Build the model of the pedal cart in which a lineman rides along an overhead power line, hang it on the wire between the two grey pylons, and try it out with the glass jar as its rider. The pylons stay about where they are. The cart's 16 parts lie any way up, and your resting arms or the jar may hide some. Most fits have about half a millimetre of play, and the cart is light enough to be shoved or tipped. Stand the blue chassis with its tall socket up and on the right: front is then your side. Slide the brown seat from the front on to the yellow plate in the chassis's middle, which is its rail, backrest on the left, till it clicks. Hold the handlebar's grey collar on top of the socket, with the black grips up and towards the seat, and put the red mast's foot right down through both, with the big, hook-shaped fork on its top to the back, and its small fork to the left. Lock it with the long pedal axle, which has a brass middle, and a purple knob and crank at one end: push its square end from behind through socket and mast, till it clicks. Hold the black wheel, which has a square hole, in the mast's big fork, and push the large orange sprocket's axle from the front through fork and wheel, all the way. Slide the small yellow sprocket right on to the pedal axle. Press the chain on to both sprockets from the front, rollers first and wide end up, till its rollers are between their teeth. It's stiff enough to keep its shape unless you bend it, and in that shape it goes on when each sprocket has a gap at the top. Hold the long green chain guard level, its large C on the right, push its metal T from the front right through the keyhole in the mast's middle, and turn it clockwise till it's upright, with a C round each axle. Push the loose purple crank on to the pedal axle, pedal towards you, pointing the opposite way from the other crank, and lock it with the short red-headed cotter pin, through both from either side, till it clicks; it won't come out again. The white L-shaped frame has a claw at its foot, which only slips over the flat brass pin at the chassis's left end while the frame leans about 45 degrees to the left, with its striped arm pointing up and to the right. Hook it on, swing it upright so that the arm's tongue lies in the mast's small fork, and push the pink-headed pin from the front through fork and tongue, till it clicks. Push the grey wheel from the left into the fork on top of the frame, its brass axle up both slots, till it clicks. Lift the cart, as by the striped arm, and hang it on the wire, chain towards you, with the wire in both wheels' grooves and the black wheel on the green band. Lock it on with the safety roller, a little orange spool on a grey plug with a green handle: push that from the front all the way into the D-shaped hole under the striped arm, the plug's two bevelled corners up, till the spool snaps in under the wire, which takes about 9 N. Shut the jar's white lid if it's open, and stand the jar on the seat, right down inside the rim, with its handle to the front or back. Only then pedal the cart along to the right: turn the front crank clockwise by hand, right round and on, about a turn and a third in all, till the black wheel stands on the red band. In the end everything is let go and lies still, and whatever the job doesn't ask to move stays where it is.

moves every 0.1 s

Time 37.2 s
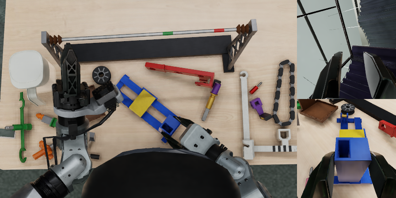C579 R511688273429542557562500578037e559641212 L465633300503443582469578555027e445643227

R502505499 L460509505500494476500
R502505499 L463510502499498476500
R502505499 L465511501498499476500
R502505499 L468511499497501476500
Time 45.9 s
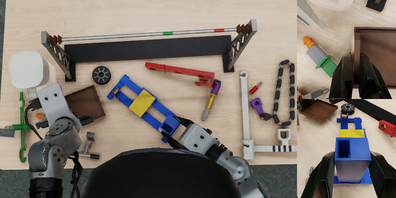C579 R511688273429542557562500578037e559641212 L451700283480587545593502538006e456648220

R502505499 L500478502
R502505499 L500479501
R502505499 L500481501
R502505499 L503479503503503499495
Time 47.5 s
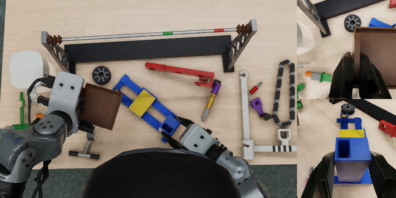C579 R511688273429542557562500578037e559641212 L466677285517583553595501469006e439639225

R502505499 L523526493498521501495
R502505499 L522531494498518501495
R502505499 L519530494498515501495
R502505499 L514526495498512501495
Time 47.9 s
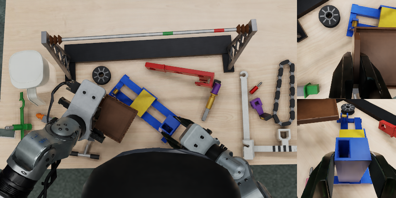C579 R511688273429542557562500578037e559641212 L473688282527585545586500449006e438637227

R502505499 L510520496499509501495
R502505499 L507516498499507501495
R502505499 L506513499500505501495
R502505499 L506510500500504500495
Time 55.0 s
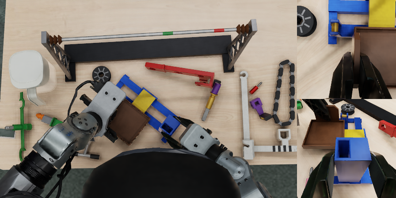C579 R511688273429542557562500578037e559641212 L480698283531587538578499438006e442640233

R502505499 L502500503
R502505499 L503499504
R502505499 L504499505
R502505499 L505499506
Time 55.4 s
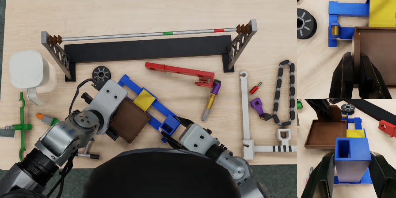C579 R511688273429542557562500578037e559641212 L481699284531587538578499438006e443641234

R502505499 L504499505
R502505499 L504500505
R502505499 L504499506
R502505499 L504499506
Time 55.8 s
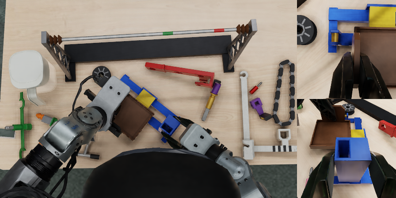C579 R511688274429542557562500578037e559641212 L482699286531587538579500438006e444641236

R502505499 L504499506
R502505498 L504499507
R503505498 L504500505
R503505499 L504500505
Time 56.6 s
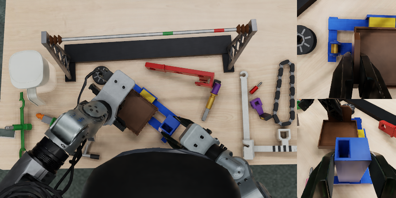C579 R511688274429542557562500578037e559641212 L485699289531587538579499438006e447642239

R502505499 L504499506
R503505498 L505499506
R503505498 L505499507
R503505499 L505499506
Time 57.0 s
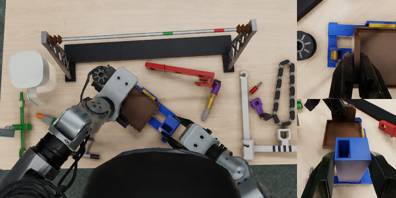C579 R511688274429542557562500578037e559641212 L486699291531587538579499438006e448642241

R502505499 L505499506
R503505498 L505499507
R503505499 L504499506
R502505499 L505499506
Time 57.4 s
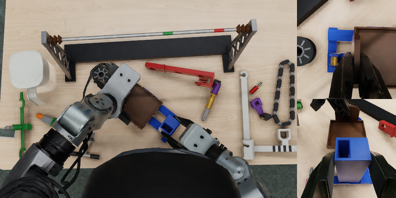C579 R511688274429542557563500578037e559641212 L487699292531587538579499438006e450642243

R503505499 L505499507
R503505498 L504499507
R502505497 L505499507
R502505497 L506499507
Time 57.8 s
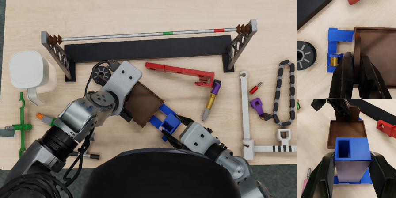C579 R511688274430542558564500577037e559641212 L488699294531588537578499438006e450642244

R501505496 L500500500500500500495
R500505496 L500500500
R500505495
R500505495
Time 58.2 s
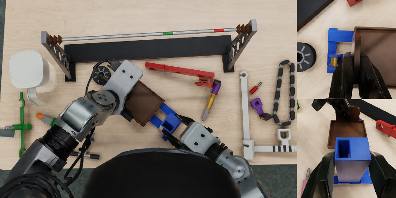C579 R512688275430542558564500577037e559641212 L489699294531587537578499438006e451642244

R500505496
R500505495 L500499500
R500505495
R500505496 L500499499501501500495
R500505496
R500505496
R501505496 L502499500
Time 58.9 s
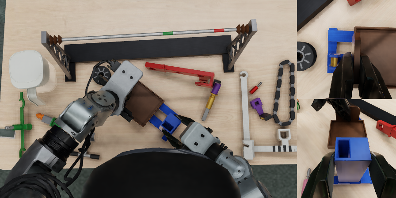C579 R511688274430542558564500577037e559641212 L488699294531587538578499438006e451642244

R501505496 L502500501
R501505496 L502500502
R501505496 L502500503
R501505496 L501500503
R501505496 L502498504
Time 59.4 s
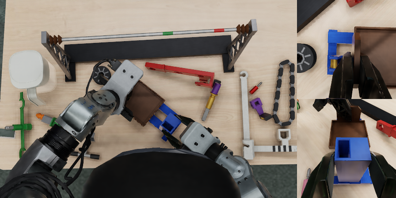C579 R511688274430542558564500577037e559641212 L489699294531587538578499438006e451642245

R501504496 L503497504
R501504496 L504496505501501499495
R500504496 L506496505
R500504496 L507496506
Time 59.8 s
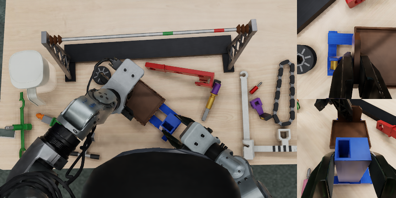C579 R511688274430542558564500577037e559641212 L489699295531588537578499437006e451642245

R501504497 L507496507
R501504497 L507495508502500498495
R501504497 L508494510503500498495
R501504496 L508494509503500498495
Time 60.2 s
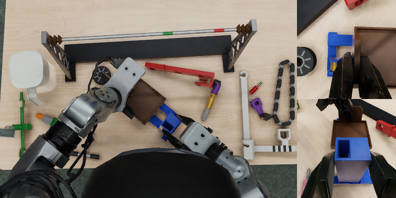C579 R512688275430542558564500577037e559641212 L490699295531588537578499437006e452642246

R500504496 L508494510503500498495
R500504496 L509494511503501498495
R500504495 L509494510503501498495
R499504495 L508494509503500498495
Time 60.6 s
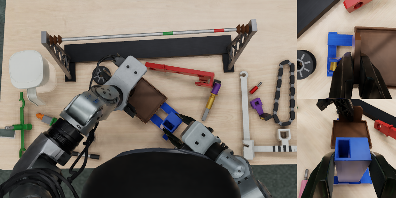C579 R512688275431542559565500576037e559641212 L490699296531588536577499437006e453642247

R499504494498498499490 L505495506503500498495
R499504494498498499490 L503496504
R498504494498498499490 L502497502502500498495
R498504494498498499490 L500498500501500499495
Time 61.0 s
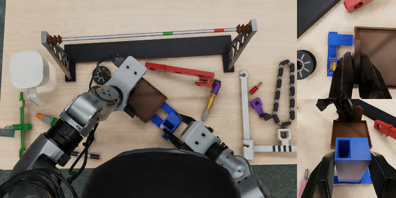C579 R512688275431542559565500576037e559641212 L490699296531588537578499437006e453642247

R498504494498498499490 L499499498
R498504494498498499490
R499504494
R499504495
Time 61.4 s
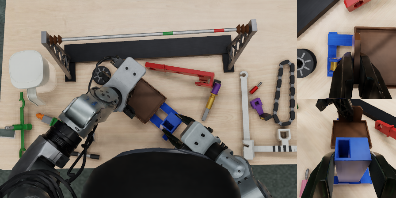C579 R512688275431542559564499577037e559641212 L490699296531587538577500437006e452642246

R499504495
R499504495
R499504495
R499504495
R499504495
R499504495
R499504495 L501500501500500500519
R499504495 L501500501500500500519
R500504495 L499501500500500501514
R501504496 L497502498
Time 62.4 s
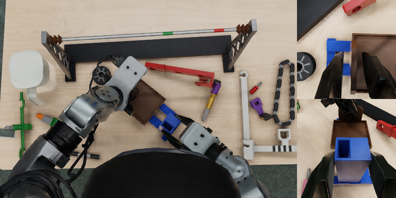C579 R511688274430542558564500577037e559641212 L491698296533586539577499436023e452642246

R501504496 L495498496
R501504496 L493494494
R501504496 L490489490498500502500
R501504496 L490486489498500502500
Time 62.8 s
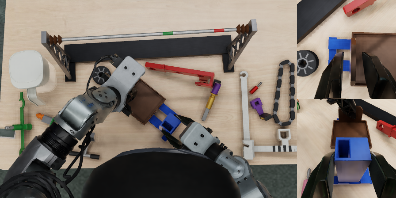C579 R511688274430542558564500577037e559641212 L490694295533586539577499436023e450642245

R501504496 L491487489
R501504496 L492490491
R501504496 L490485491498497501500
R501504496 L488479492498495500500
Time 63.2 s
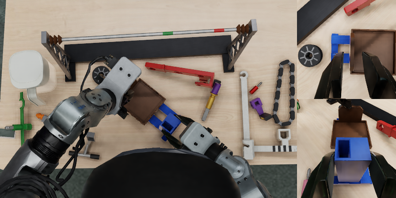C579 R511688274430542558564500577037e559641212 L488688293533586540578499437023e448641243

R501504496 L484466489496492500500
R501504496 L480456488495489501500
R501504496 L478459483492486502500
R501504496 L478466478490484502500
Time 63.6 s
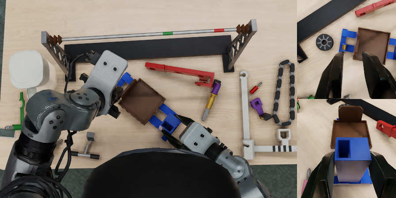C579 R511688274430542558564500577037e559641212 L482674291525587542587499451023e448641243

R501504496 L483488474488484501500
R501504496 L489506472487484500500
R501504496 L490524471489486502517
R501504496 L490531472491489503517
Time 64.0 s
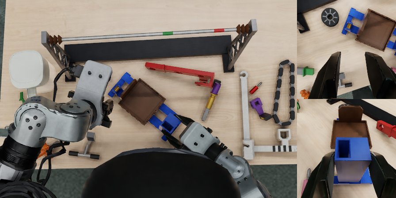C579 R511688274430542558564500577037e559641212 L477674284517592536595495468031e442638240

R501504496 L491531475493491504509
R501504496 L485528477494493506500
R501504496 L484524477495494505500
R501504496 L485521478496496505500
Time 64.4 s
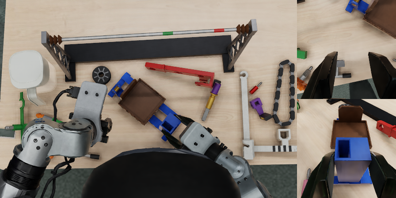C579 R511688274430542558564500577037e559641212 L473684274510595529598496479040e443641230

R501504496 L487517482497497504500
R501504496 L489514484497498503500
R501504496 L490511486497498503500
R501504496 L491509487498499503500
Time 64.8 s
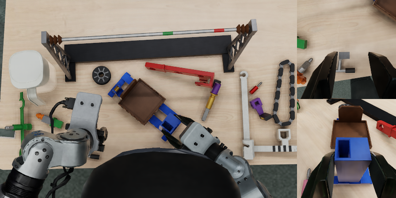C579 R511688274430542558564500577037e559641212 L470688270507596528599498483040e442641225

R501504496 L492508488498499503500
R501504496 L492507489497500503500
R501504496 L494506491497500502500
R501504496 L494506490497500502500
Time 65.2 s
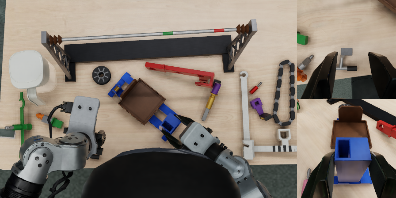C579 R511688274430542558564500577037e559641212 L469690268506596528599498485040e442641223

R501504496 L493507488497500503500
R501504496 L492506488497500503500
R501504496 L494505490497501502500
R501504496 L495504492498501502500
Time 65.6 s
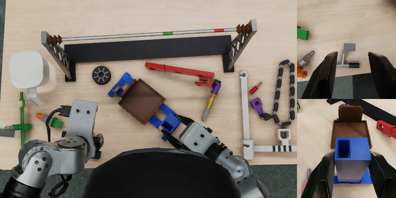C579 R511688274430542558564500577037e559641212 L468690266505596527599499485040e442641221

R501504496 L496504494498501502500
R501504496 L496504494498501502500
R501504496 L497504493497501502500
R501504496 L497504493497501502500
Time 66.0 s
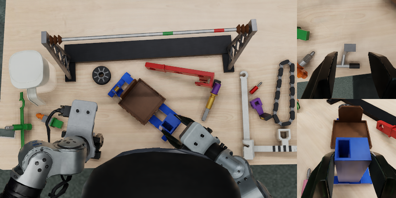C579 R511688274430542558564500577037e559641212 L468690267505596528599499485040e442641221

R501504496 L497504493497501502500
R501504496 L497504493497501502500
R501504496 L497504493497501502500
R501504496 L497504493497501501500
R501504496 L498504493497501501500
R501504496 L497504493497501501500
R501504496 L497504493497501502500
R501504496 L497504493497501502500
R501504496 L497504493497501502500
R501504496 L497504493497501501500
R501504496 L498504493497501501500
R501504496 L498503494498501501500
R501504496 L498503494498501502500
R501504496 L498503494
R501504496 L498503494
R501504496 L499503494
R501504496 L499503494
R501504496 L499503494
R501504496 L499503494
R501504496 L499503494
R501504496 L499503494
R501504496 L499503494
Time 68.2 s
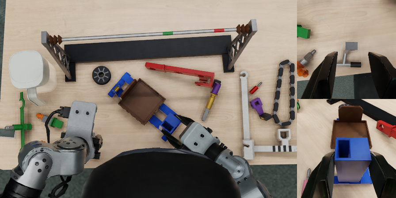C579 R511688274430542558564500577037e559641212 L467691266504596527599500485040e442640221

R501504496 L499502496
R501504496 L499501498
R501504496
R501504496
R501504496
R501504496 L499507502
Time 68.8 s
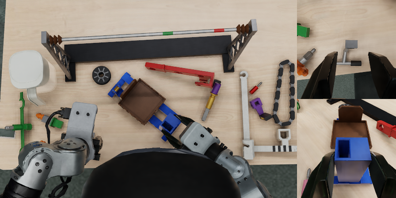C579 R511688274430542558564500577037e559641212 L467691265504597526599500485040e442640221

R501504496 L499513504499500500500
R501504496 L499512504
R501504496 L500511504
R501504496 L501511504
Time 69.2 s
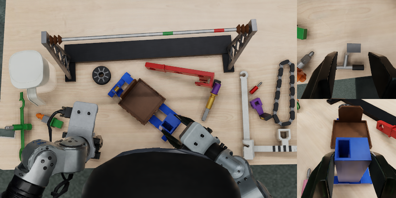C579 R511688274430542558564500577037e559641212 L467696266503597525599501485040e442641222

R501504496 L501511504
R501504496 L501509503500499499500
R501504497 L501508503
R501504496 L501508504
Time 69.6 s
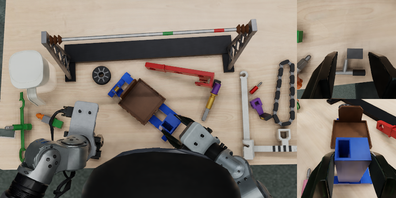C579 R511688274430542558564500577037e559641212 L467699267504597524599500485040e443641223

R501504496 L501507504
R501504496 L501505503
R501504496 L501504503
R501504496 L501502503
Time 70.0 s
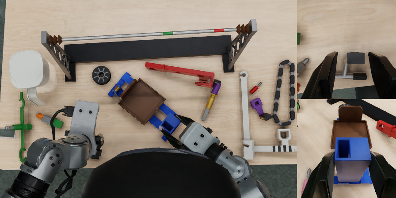C579 R511688274430542558564500577037e559641212 L467701267504597524599500485040e443642223

R501504496 L501501502
R501504496 L501500502500500500460
R501504496 L501500502500500500460
R501504496 L501500501500500500475
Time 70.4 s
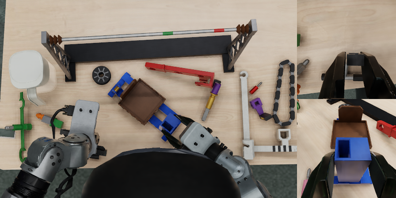C579 R511688274430542558564500577037e559641212 L467701267504597524599500485018e443642224

R501504496 L502500501501500499482
R501504496 L502500501500500499482
R501504496 L501500501500500500482
R501504496
R501504496
R501504496
R501504496
R501504496
R501504496
R501504496
R501504496
R500502498499500500520 L500496500
R500500500500500500520 L500491500
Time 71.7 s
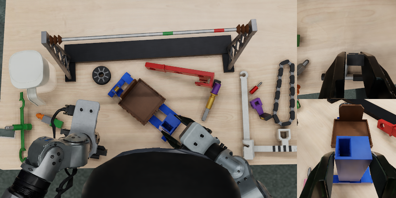C579 R511689273430544556563501578046e559641212 L467700268503597524599500485018e443642224

R500500500500500500516 L500484500
R500493507504502501500 L500479500
R504491504504502501500 L500480499
R508488501504502501500 L499482499
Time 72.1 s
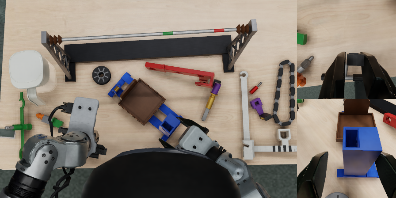C579 R511690271430546554562502578055e559640211 L467694268504597525599500485018e443641224

R513484499504502502500 L490480502504498502490
R515483498504502502500 L480476506508496504490
R512483501504502502500 L473472511511496507490
R509485504505502502500 L472469515513497507490
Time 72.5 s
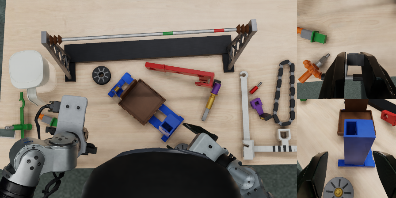C579 R516688268430546554562502579055e562638208 L461687270497594533599507489018e440639221

R507486505504502502500 L472468516513497508490
R506489505504502502500 L480477511509498505490
R504490507504502502500 L482476512510499505490
R503492508504503502500 L479473514512500506490
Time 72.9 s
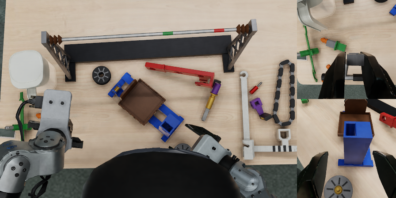C579 R516686267429545554561502579055e562637207 L454679274491589544599515492018e436636220

R503493507503503501500 L476469517514500508490
R504494507503503501500 L477467520516501509490
R503493507503502501500 L477465522517502509490
R503493507503502501500 L480468519515503508490
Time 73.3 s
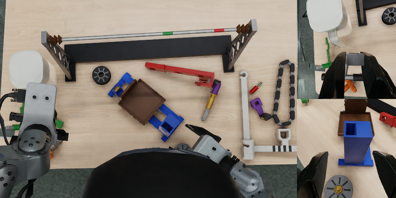C579 R516686267429545554561502579055e562637207 L447669281485580559597524492018e433632218

R503493508503502501500 L483466520516504509490
R503493508503503501500 L485463522517506510490
R503493508503502501500 L488469518514505509490
R503493508504502501500 L490468519514506509490
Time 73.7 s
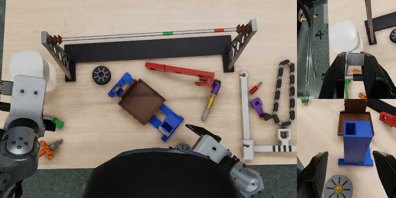C579 R517686267429545554562502579055e563637207 L444660286483569571594532491018e431628218

R503493508504502501500 L493465520516508510490
R503493508503503501500 L496461522519511512490
R503493507503503501500 L501460522519512513490
R503493508503502501500 L506462521519513513490
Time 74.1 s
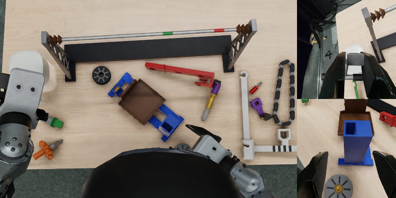C579 R517686267429545554562502579055e563637207 L444648294487550585588546486018e429624217

R502493508504502501500 L510465518517514513490
R502493508504502501500 L516470515516516513490e492481501
R503493508503502501500 L519472513515516513490e492481504
R502493507503502501500 L523476511514517512490
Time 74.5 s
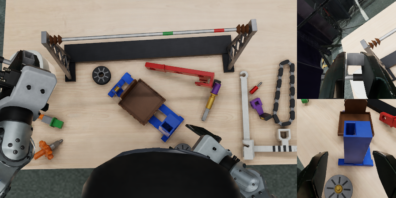C579 R517686267429545554562502579055e563637207 L450638299499533594577560480018e426618218

R503494507503503501500 L524479509513516512490
R502493508504503501500 L526484506512517513490
R502493508504502501500 L528487504511517514490
R502493508504502501500 L531491502511518514490
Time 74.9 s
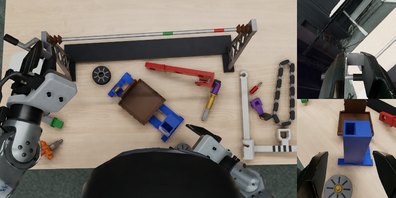C579 R517686267429545555562502579055e563637207 L459634300515522596563573474018e425615220

R502493507503502501500 L532494501510518515490
R502493507503502501500 L533500498509517515490
R502493508503502501500 L533503496508517515490
R502493508504502501500 L533508494507517516490
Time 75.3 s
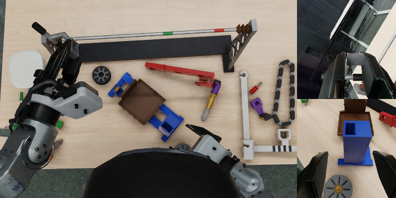C579 R517686267429545555562502579055e563637207 L471633300533515593544585471018e425614226

R502493508504502501500 L533512492507517517490
R502493507504502501500 L533517490506517517490
R502494507503502501500 L532521489505516517490
R502494507503502501500 L531523489505516518490
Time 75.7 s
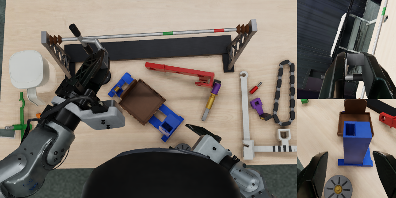C579 R517686267429545555562502579055e563637207 L484639297549516586522593470018e426618230

R503494507503502501500 L530525488505515518490
R503494507503502501500 L528529488505515519490
R503494507503502501500 L527530487505515519490
R503494508503502501500 L516521492504510513490
